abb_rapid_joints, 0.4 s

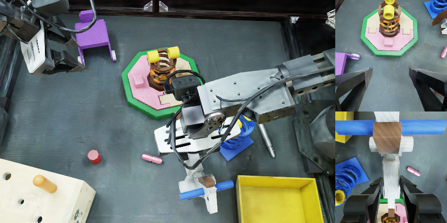R joints 11 8 9 0 71 87, -84 -87 133, 1 1 -100, -25 97 1, 26. L joints 18 -30 43 1 37 -2, 101 158 207, 20 -62 -76, -95 -31 1, 50. Camera -261 -11 699, 44 -4 -90, 1 -100 5
T_ROB_R: MoveAbsJ [10.7,8.0,9.1,-0.1,71.1,87.2], vmax, fine, tool0;
T_ROB_R: g_MoveTo 26.2;
T_ROB_L: MoveAbsJ [17.5,-30.1,42.8,1.2,36.6,-1.8], vmax, fine, tool0;
T_ROB_L: g_MoveTo 49.7;

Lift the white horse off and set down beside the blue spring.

T_ROB_R: MoveAbsJ [10.8,9.0,9.8,0.4,71.1,86.8], vmax, fine, tool0;
T_ROB_R: g_MoveTo 0.0;
T_ROB_L: g_MoveTo 50.0;
